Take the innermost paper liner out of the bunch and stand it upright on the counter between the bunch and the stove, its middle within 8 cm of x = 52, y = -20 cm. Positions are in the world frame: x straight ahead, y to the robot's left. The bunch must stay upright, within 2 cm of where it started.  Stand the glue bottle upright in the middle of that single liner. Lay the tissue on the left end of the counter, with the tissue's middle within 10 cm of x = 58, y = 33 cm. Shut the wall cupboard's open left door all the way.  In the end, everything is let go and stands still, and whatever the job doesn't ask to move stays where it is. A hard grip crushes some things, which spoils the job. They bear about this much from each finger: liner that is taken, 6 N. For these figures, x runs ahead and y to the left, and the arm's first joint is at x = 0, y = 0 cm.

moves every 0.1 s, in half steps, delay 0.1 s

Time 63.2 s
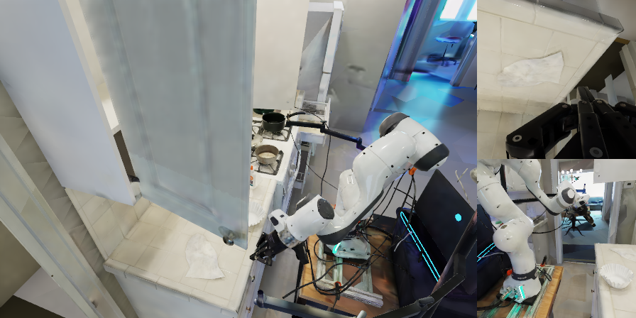C537 R515715379439579502499502400000e647616425

R505496506
R503496506
R502496504
hold
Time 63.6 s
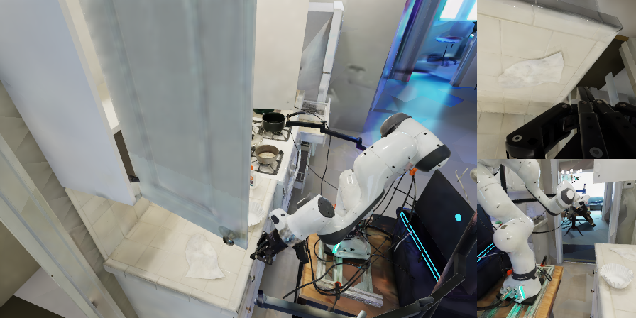C537 R516715379438579502497500400000e648616425

hold
hold
hold
hold
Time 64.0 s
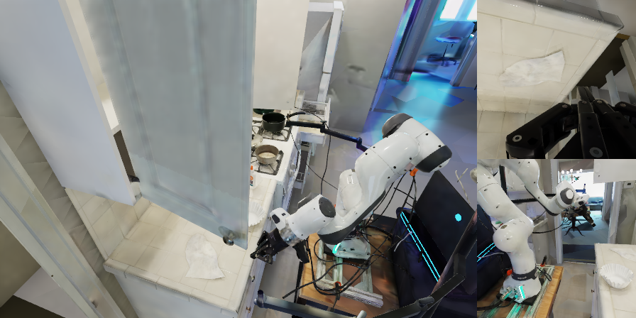C537 R516714380438578502497500400000e649616425

hold
R499494492e496498504
R499472474504496502500e501498512
R503436449506492503500e509498525
R504388427511490509500e516498540
R507338417516490514500e522498556
R513294416516494522500e521498568
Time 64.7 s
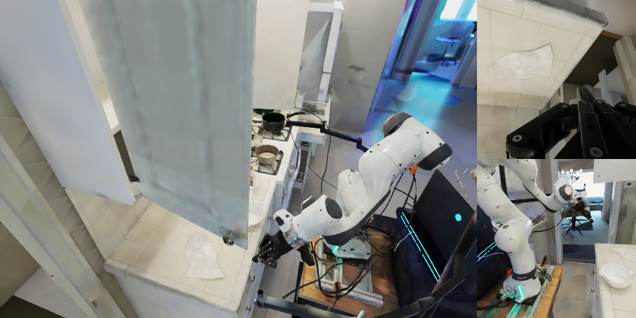C537 R518706371436577500502501400000e651616428

R522258425515500529500e519498578
R530232444512506533500e509496586
R535214470506512536500e498496591
R519294494503514526500e489496564
